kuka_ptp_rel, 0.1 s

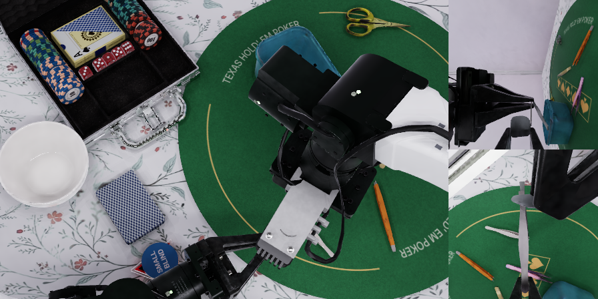R joints 49 105 90 -75 -5 -99, 215 -135 133, -6 4 -100, 54 84 0, 6. L joints -78 119 44 76 -18 90, 156 -79 139, 50 -87 1, 1 -1 -100, 17. Camera -16 6 879, 36 -5 -93, -1 -100 5

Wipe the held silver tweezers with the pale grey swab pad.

R: PTP_REL {A1 -0.47, A2 0.09, A3 -0.04, A4 -0.03, A5 -0.07, A6 -0.18}
R: GRIP(2.9)
L: PTP_REL {A1 0.04, A2 0.14, A3 0.11, A4 -0.28, A5 0.44, A6 -0.08}
L: GRIP(15.2)
